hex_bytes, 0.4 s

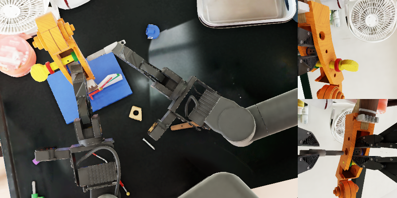R -68 724 246, -82 -21 53, 9 -97 -24, 16. L -161 728 200, -18 -25 95, 11 -97 -23, 20. Camera 928, 0 98 18, 100 0 0

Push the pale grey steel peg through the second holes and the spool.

87A7FC83F7E17DA81DFFF8057FF803800800800FFF
